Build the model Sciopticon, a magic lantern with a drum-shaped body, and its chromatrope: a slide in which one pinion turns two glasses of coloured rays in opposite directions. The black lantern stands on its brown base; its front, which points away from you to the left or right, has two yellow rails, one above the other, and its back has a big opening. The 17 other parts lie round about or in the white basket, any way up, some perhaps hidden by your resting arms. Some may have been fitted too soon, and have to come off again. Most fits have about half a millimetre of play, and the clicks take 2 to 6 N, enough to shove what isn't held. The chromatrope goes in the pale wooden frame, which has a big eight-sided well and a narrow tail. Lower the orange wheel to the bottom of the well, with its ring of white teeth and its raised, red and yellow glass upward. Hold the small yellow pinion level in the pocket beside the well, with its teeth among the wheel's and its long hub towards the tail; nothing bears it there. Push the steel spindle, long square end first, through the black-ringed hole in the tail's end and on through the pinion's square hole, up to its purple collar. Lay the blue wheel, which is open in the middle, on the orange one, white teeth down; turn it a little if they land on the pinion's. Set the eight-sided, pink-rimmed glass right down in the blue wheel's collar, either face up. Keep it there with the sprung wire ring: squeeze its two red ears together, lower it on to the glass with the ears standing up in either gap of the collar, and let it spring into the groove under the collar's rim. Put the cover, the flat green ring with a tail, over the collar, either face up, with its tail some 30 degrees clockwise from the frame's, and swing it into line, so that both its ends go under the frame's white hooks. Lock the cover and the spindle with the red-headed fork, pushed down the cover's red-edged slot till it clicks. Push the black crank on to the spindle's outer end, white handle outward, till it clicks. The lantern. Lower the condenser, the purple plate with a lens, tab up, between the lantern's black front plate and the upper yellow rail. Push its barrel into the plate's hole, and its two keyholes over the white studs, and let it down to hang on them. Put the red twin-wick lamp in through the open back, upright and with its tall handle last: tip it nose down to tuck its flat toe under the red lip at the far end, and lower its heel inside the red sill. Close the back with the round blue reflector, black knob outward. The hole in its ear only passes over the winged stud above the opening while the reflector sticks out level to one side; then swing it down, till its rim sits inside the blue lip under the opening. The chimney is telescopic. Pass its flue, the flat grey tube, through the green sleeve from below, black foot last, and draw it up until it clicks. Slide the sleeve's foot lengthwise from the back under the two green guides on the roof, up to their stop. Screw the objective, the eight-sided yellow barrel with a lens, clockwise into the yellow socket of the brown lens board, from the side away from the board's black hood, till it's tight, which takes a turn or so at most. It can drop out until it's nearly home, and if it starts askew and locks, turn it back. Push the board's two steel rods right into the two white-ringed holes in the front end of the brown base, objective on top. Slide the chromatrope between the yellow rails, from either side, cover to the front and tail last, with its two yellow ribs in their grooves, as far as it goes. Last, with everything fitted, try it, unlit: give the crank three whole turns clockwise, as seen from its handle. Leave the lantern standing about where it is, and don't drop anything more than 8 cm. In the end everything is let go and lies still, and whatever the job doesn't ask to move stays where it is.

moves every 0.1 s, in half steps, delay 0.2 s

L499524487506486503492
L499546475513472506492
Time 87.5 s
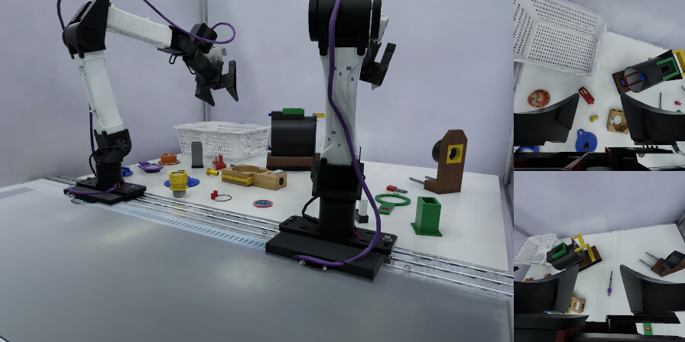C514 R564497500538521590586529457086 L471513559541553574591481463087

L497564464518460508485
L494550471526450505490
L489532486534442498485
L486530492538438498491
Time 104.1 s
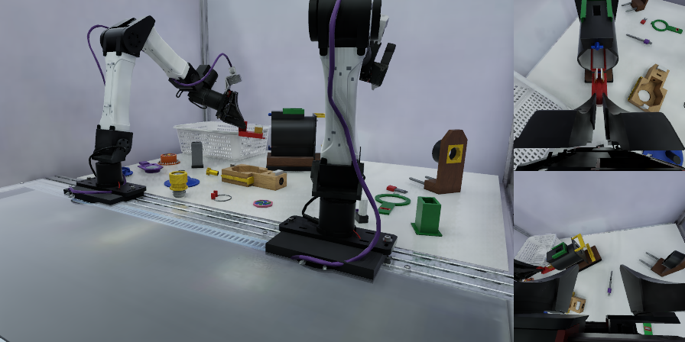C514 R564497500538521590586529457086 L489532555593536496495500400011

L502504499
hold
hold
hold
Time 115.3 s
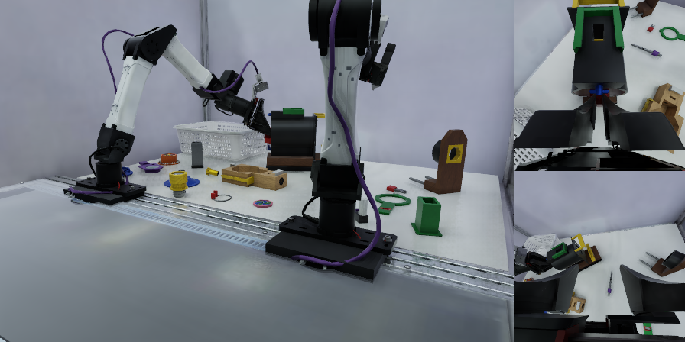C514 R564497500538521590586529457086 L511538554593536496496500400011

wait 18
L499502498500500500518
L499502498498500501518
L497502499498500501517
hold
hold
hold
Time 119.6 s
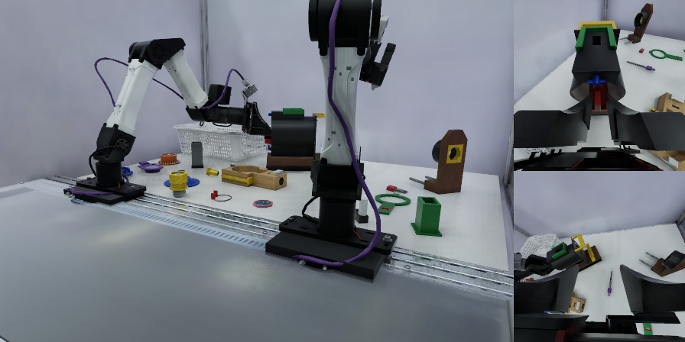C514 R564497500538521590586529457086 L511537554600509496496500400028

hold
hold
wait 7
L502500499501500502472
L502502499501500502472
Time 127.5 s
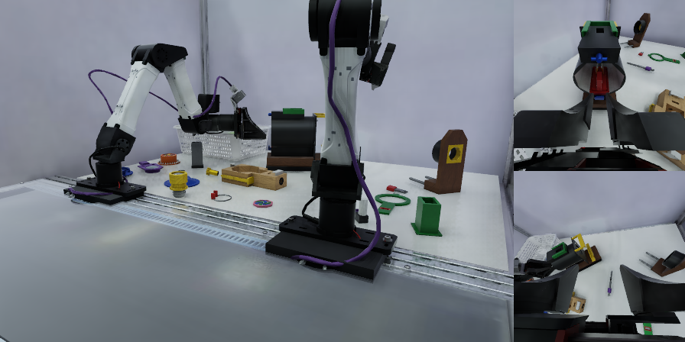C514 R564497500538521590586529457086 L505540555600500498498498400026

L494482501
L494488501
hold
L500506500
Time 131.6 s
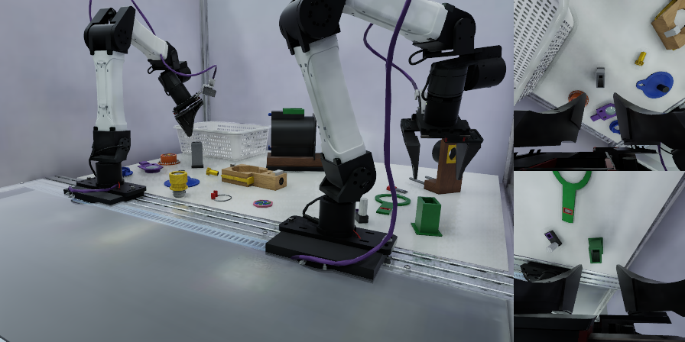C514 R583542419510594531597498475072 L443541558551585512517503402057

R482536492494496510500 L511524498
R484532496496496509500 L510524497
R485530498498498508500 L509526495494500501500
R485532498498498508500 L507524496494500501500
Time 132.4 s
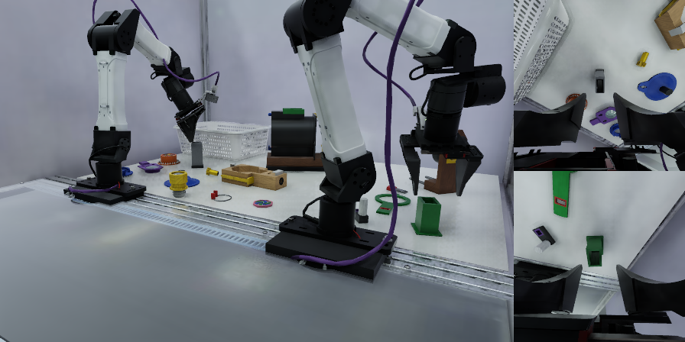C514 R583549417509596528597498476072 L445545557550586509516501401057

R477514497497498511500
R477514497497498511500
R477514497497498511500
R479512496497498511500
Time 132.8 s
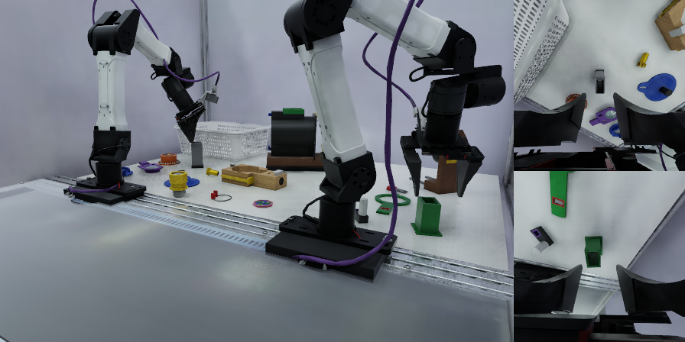C514 R583550417509596528597497477072 L445545557550586509517501401057

R482506497498498508500
R486502496499500505500
R489500497
R492500498
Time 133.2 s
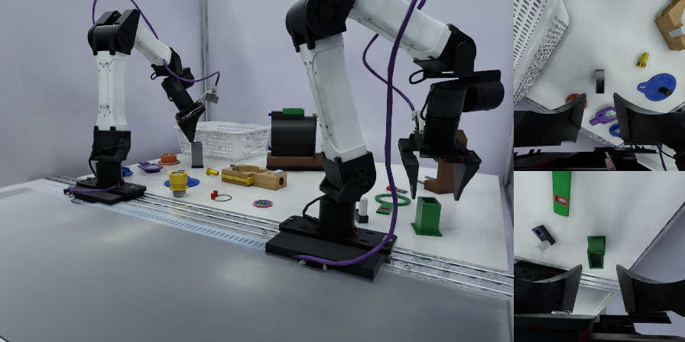C514 R581551417506596527597500477072 L445545557550586509517501401057

R496500500
R500498500
hold
hold
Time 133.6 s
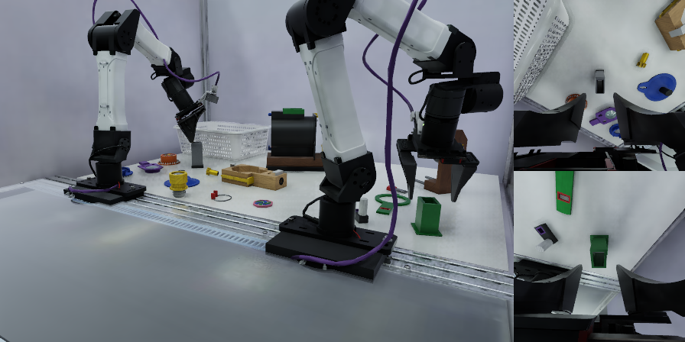C514 R580552417504596526597502477072 L445545557550586509517501401057

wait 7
R502512503 L505512501
R501526506 L512526500503502501500
R501526506 L512526500
R505530509 L512536500
R511528510 L507546496
R511532510 L504554495
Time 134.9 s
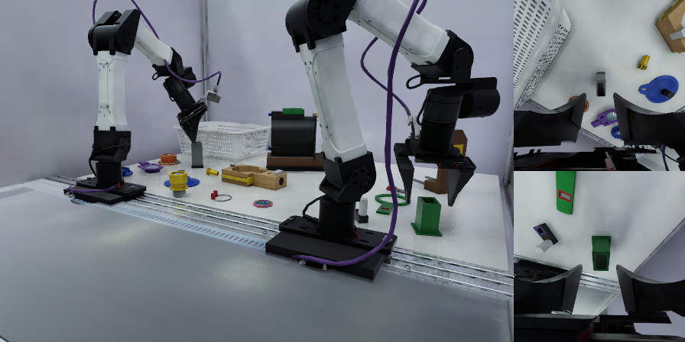C514 R579554417503596526597503478072 L446545558551586511515503401057

R507528508 L503550494
R509526507 L501544495
R509524507 L501540495
R507526508 L500542493
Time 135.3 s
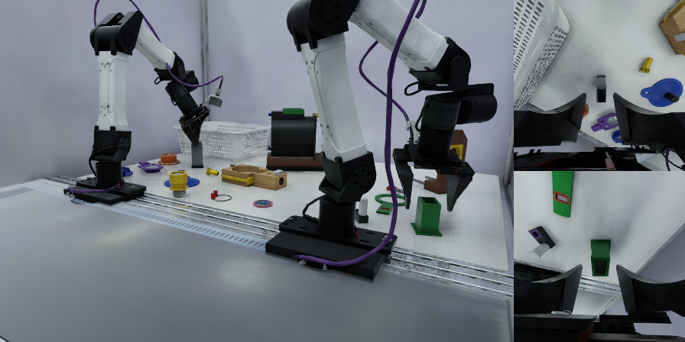C514 R579557418504596526598501479072 L448548558551585511515504401057

R504528507 L501546490
R504528507 L501548490
R504524507 L499542491
R503518505 L498536492
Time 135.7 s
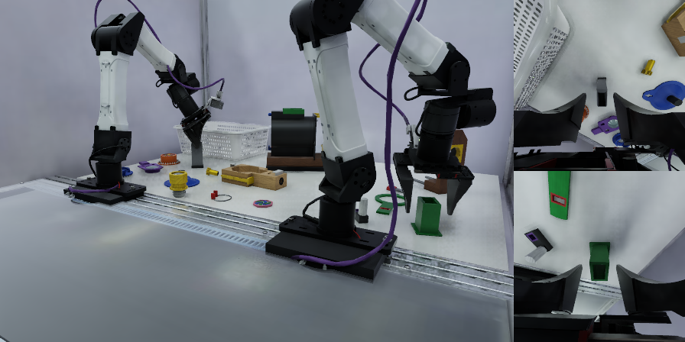C514 R580559418505596527598501478072 L449550559551585511515504401057

R505514504 L495530491
R504512502 L495528491
R502512503 L494530490
R501512502 L493530488
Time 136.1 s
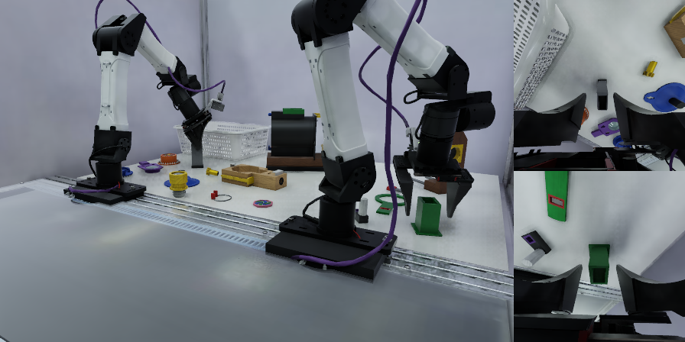C514 R580560419505596527598500478072 L450552559551585512515504401057

R499510503 L494526490
R501506502 L496516493
hold
hold
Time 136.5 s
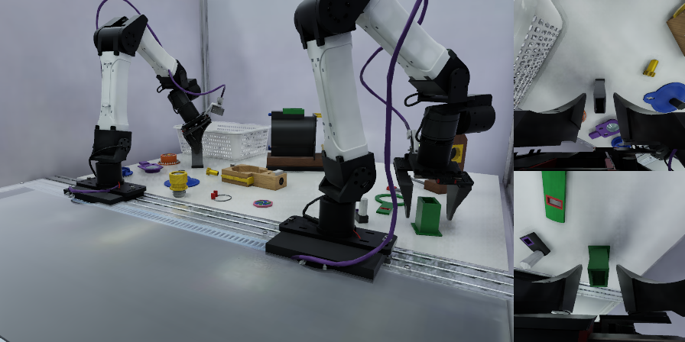C514 R580562419505596526597501478072 L449555558550586510516502401057

hold
R500498500500500500460 L500498500502500499460
R499500498500500500460 L499498498500500500460
R497500499500500500460 L499498498500500500460
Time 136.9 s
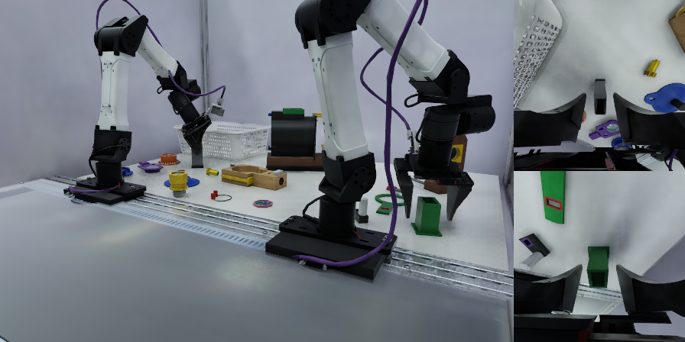C514 R581562419505596527597501477066 L449556558550586510516502401052

R497500499500500500466 L500496500500500500480
R499500498500500500468 L500496500502500499480
R499500498500500500469 L500496500502500499480
R499500498500500500469
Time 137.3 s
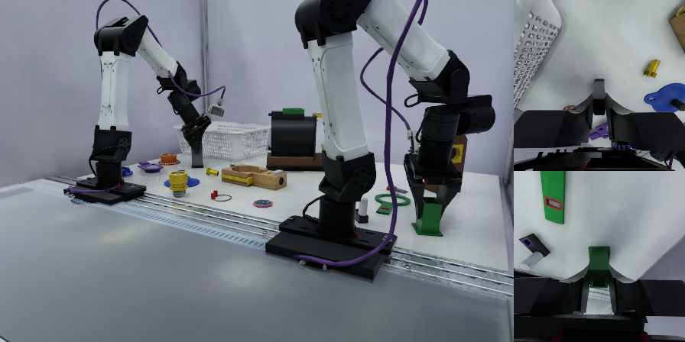C514 R581562419505596527597501477032 L449556558550586510516502401021

R497500499
hold
R497500499
R500500500
R499500498
R499500498
R500500500
hold
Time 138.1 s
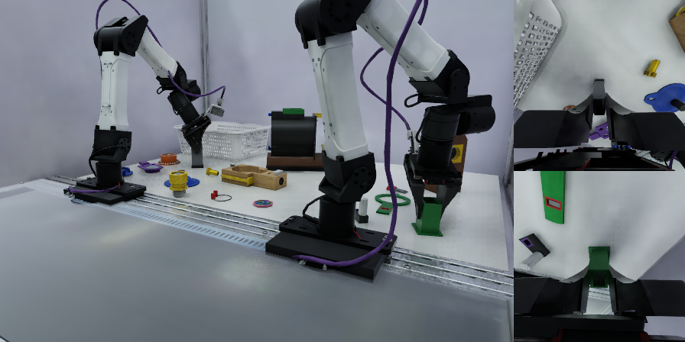C514 R581562419505596527597501477032 L449556558550586511516503401021

R500498500
hold
R497468499 L501468495
R496438500500496500490 L503438489500502500490
R491422505500486500490 L509428464500508500490
R489416509501474497490 L518424445500512500490
R482430508499468498490 L522434436500514500490
R471440506499464503490 L523446426498514501490
R469442507499462503490 L519460419497514502490
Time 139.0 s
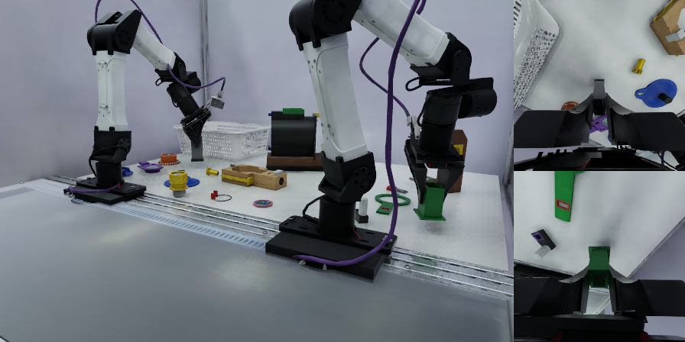C514 R581554420505596527598500482032 L451548552551586509512504401021

R473438509501460502490 L518472413493514504490
R474436511503456501490 L518478405491516505490
R472436512503456501490 L519480407492516507490
R470436513503456501490 L520482409494516506490
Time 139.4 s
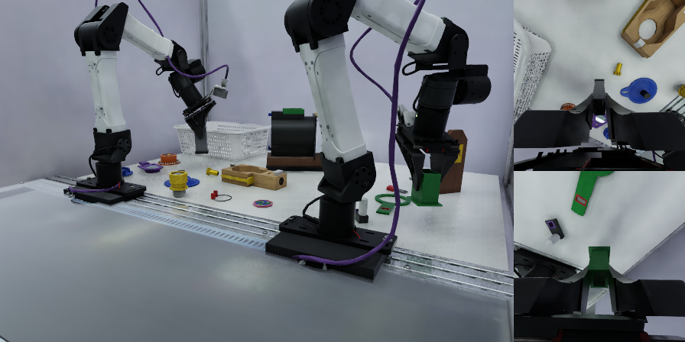C514 R578547421499597525600501498032 L456540541553585506502506400021

R469436514504456502490 L521484411494516506490
R468436512504456502490 L523484414494516506490
R468436512504458502490 L524486416494516506490
R465438511505458504490 L527488416495516508490
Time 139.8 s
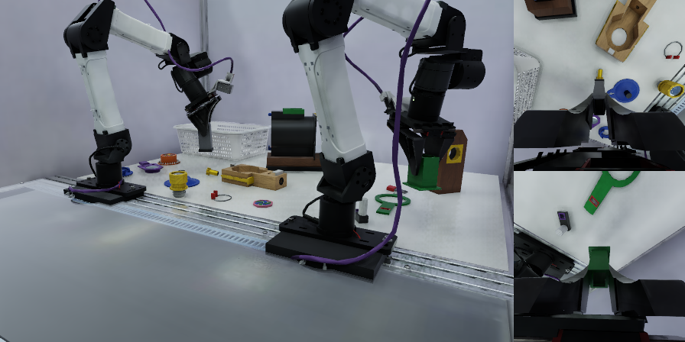C514 R577540423495597524599501517032 L461536526553585500491505401021

R463438512505456504490 L528488418495516508490
R462438511505458504490 L530488422495516508490
R467454508505468504490 L534488424497516506490
R473468505505478504490 L539486428498516504490
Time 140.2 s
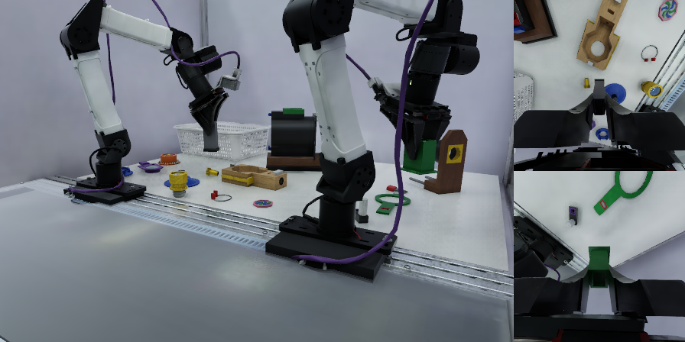C514 R575532424491597522594500535032 L467534512552585492478504403021

R478480502505488504490 L545480431501516502490
R482482501505492504490 L555478435500518500490
R486482504506494503490 L564478439502518499490
R487482505506494503490 L569484443502520499490
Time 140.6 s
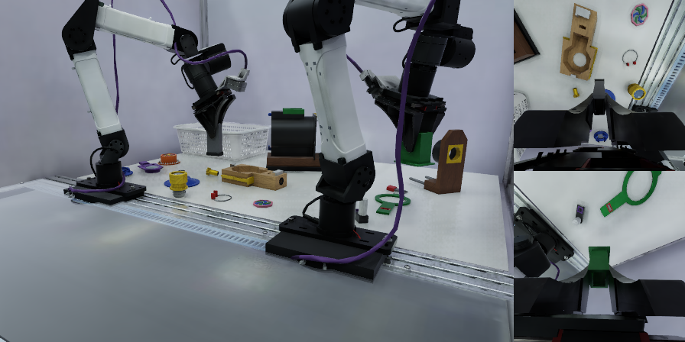C514 R573529425488597521590502543032 L471534498548586484466502406021

R489484504505496501490 L571492444503520501490
R490490503 L577494445502522499490
R494496501 L584492446502522496490
L589496447501524495490
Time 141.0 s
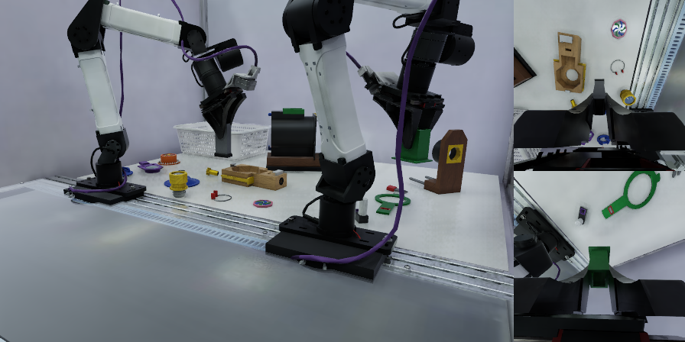C514 R571528425487597522589502546032 L479533487544587477453500412021

L592500448503526494490
L595504448503526494490
L597510452502530492490
L600514453502532492490
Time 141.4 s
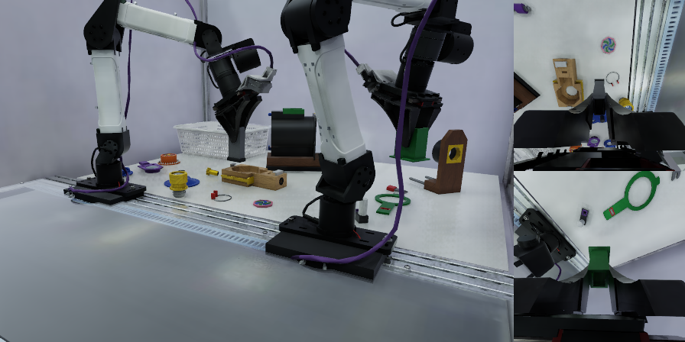C514 R571527425486596523589502546032 L488534477539587471442499419021

L599516455500534493490
L602522456499536491490
L599526460498536492490
L588530464497536495490
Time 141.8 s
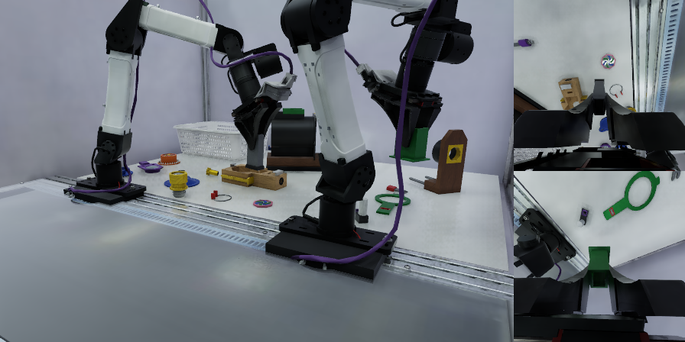C514 R571527425486596523589502546032 L498537471536588468433501426021

L568522474497528495490
L553522480496526498490
L540520485497522499490
L543518486496520498490
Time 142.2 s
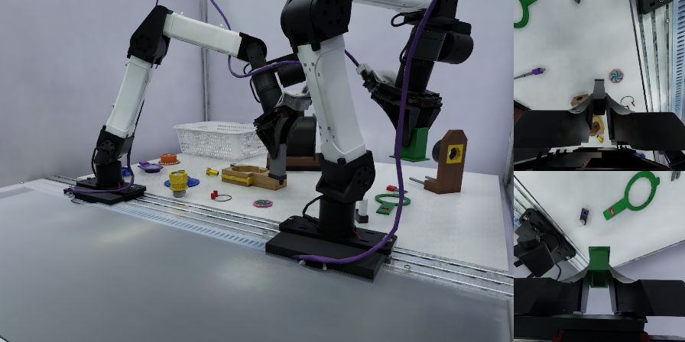C514 R570527425486596523589502546032 L512542466533587464423503436021

L537522488497518499490
L529522490496518500490
L527516491496516500490
L526514489496514500490
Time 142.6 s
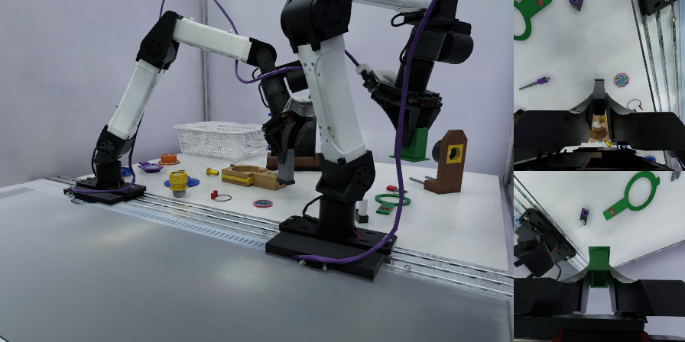C514 R570527425486596523589502546032 L517545465531587462419503442021

L524514490496512500490
L523514491497512502490
L521514492497512502490
L517512493497510502490
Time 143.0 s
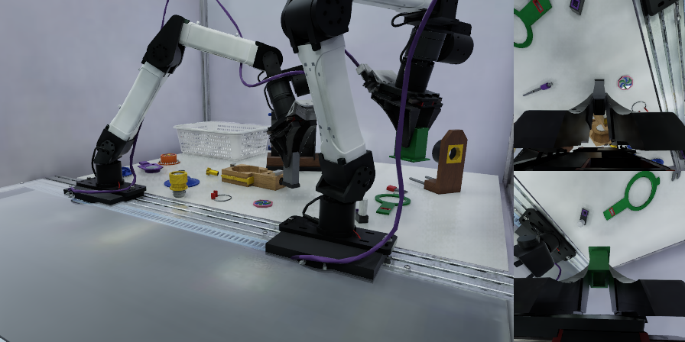C514 R571527425486596523589502546032 L520547465529587460416504446021

L510510494495508503490
L508506493495506503490
L508504493494506501490
L508504493496506500490
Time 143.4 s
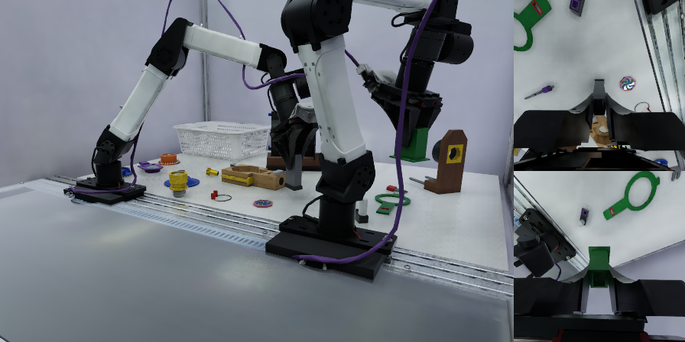C514 R571527425486596523589502546032 L521548465528587460415504448021

L508506493496506500490
L508506493
L505504497
hold
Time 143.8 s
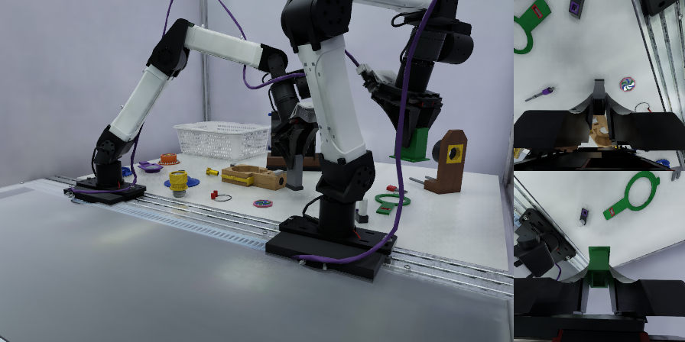C514 R571527425486596523589502546032 L522549464528587458414503449021

hold
hold
hold
hold
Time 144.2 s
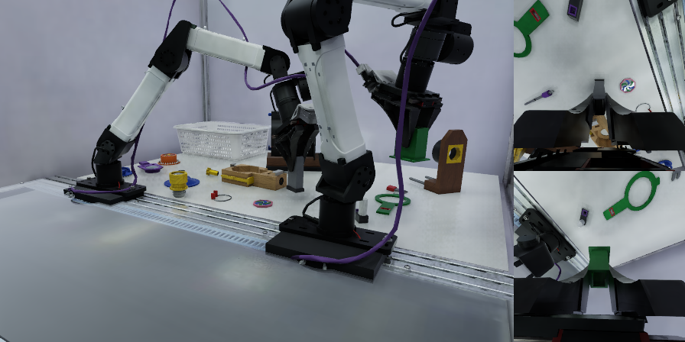C514 R571527425486596523589502546032 L522549463526586457413502451021

L500508500
L500518500
L500522500
L501528502498500501490
L498534501
L496540500
L496544500
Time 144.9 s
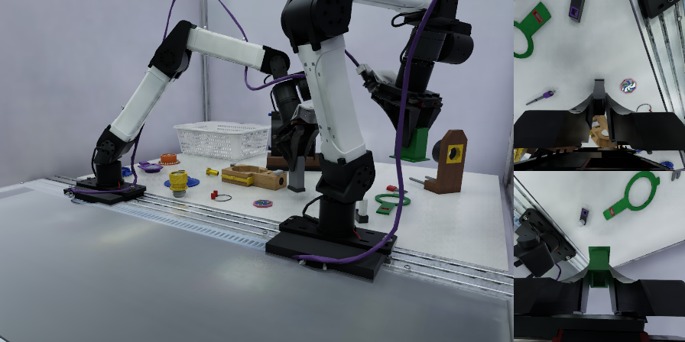C514 R571527425486596523589502546032 L523549463527586457413503451021

L495546503
L497538502
L497532502
L497526502
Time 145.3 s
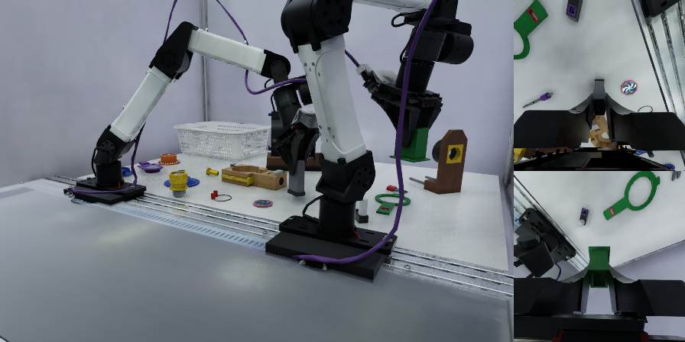C514 R571527425486596523589502546032 L523552463527586456413502451021

L495526503
L495526503
L495522503
L498512504
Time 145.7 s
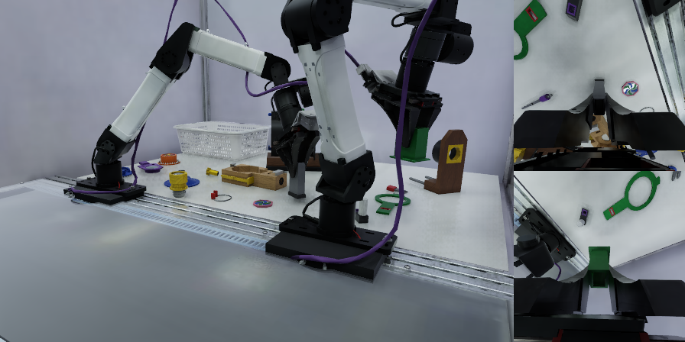C514 R571527425486596523589502546032 L523553463527586456413502451021

L499504503
hold
hold
hold
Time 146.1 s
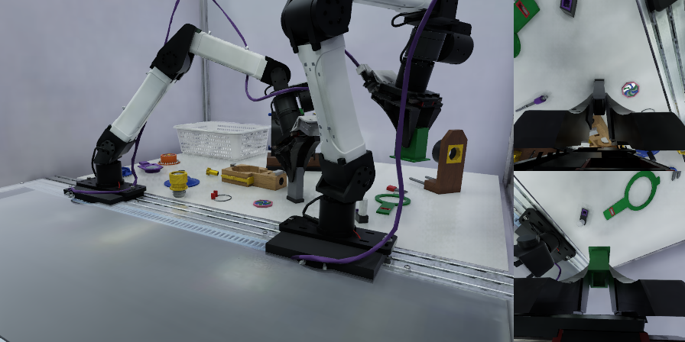C514 R571527425486596523589502546032 L522556463526586456413501451021

hold
L499498503500500500525
L499498503500500500525
L499498503500500500524
hold
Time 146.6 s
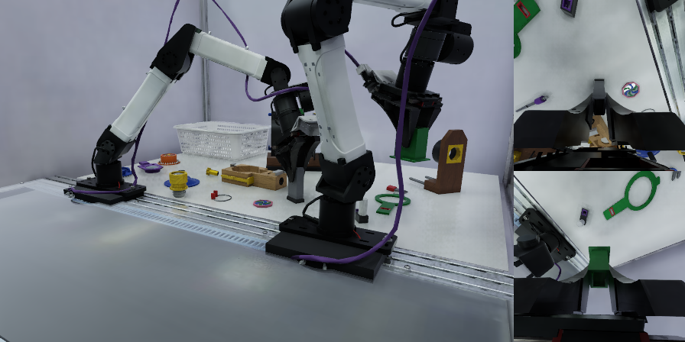C514 R571527425486596523589502546032 L522556463526586456413501451032

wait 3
L497472506
L491450512
L486426520
L486404524500498496500
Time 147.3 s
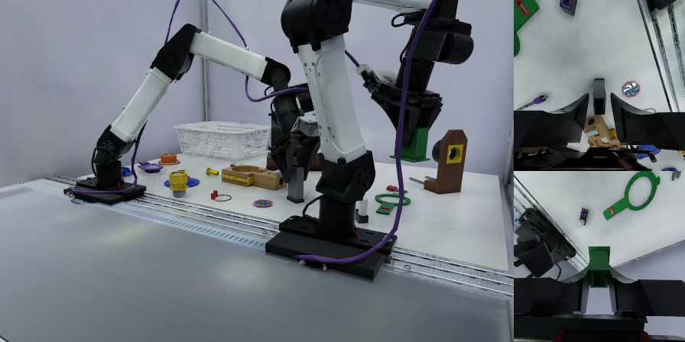C514 R571527425486596523589502546032 L522556463525586456413501451045

R476500519 L473402530500490493500
R452500537 L455408534499484491500
R433500551 L438420537499478491500
R446500534 L449446528500482496500
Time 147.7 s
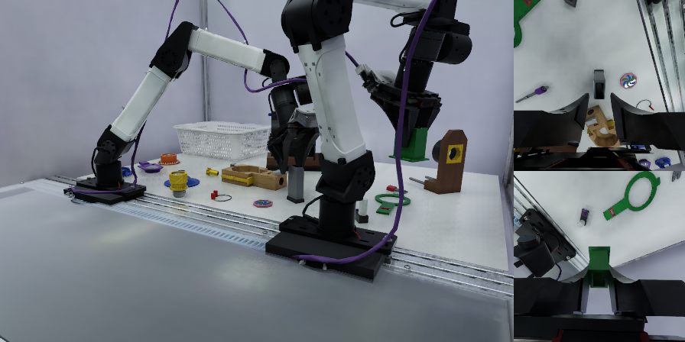C514 R569527427486596522588502547032 L519550468525587457414500449045

R447502529501512502490 L457460530501478495500
R446504534501514502490 L459468533501476495500
R434506546501510502490 L441470542502472496500
R449504535501508502490 L461464537503476494500
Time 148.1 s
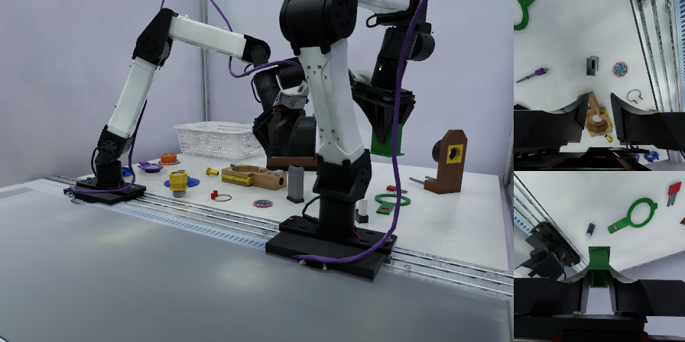C514 R561527434485596522587502550032 L510543472530586458418501443045

R453504535503514501490 L466456541505474488500
R452504540502516499490 L462460541506474490500
R437504551502512499490 L442468548506470494500
R453504539503510501490 L461470540506474494500
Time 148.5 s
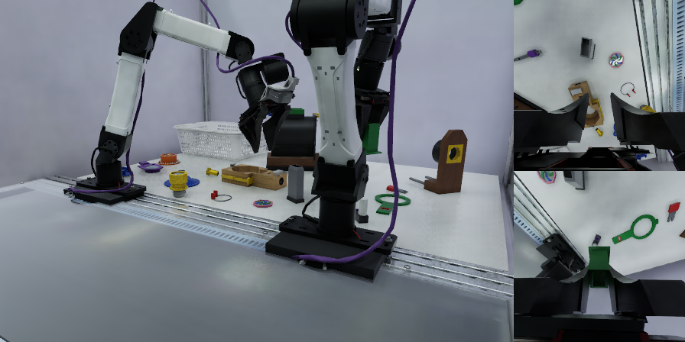C514 R552527440484596522586503551032 L503540477534585460423500436045

R459504541503516501490 L462468541505474492500
R459502548502516499490 L457472542506474494500
R442502562503510498490 L441474549505470497500
R457498553504508500490 L457474542507474496500
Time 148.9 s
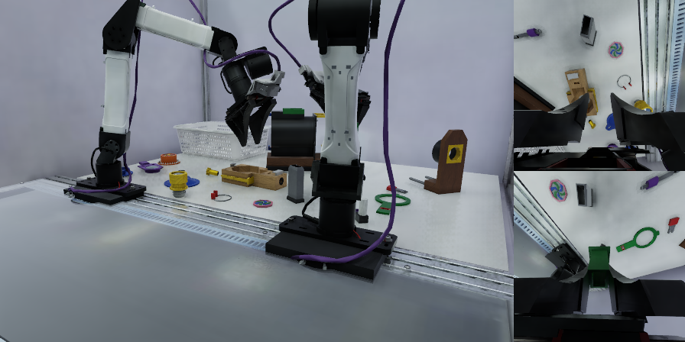C514 R543527446484596521586504550032 L495536482539585464431502428045

R462492557509512499490 L456472540507474496500
R457490560511514498490 L449476540504474500500
R442490571511510498490 L433480547503470501500
R453492558509508499490 L446480539503474501500
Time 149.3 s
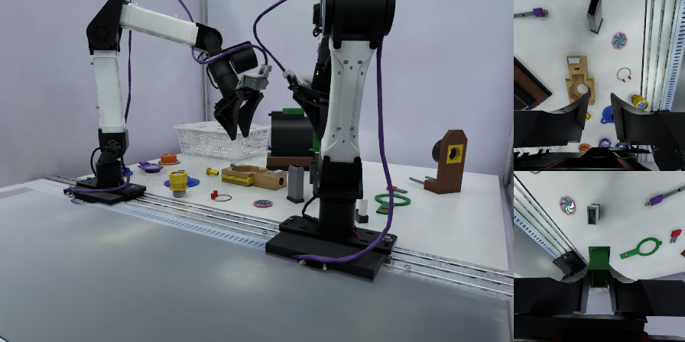C514 R534528453484597519587505550032 L487533489545584470440504420045

R461496556510510501490 L441480537504474502500
R464500554512510500490 L438482537504474502500
R459500557513508499490 L428486540503472505500
R464500549512504500490 L440488533503476505500
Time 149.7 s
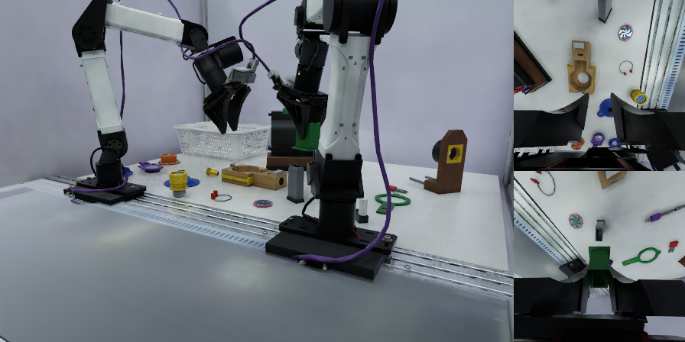C514 R525529459483597519587505550032 L481529494551583475449506414045

R483506538514506501490 L450486525503480505500
R497510527517506501490 L454494520501482506500
R502516520519506500490 L452498521500482507500
R504520511517504501490 L456496519501484506500
